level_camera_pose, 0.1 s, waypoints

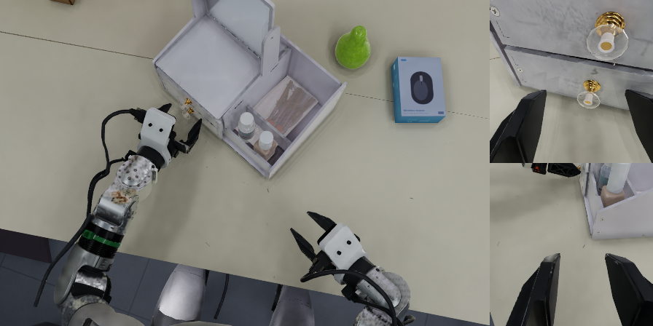R 95 747 67, -63 43 65, 72 1 69, 35. L -114 812 275, 42 39 82, 89 0 -46, 61. Camera 853, 0 98 22, 100 0 0
R524687267437543565572501569035 L471703319542539582589500454061

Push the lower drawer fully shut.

L472703319543539582588499453062
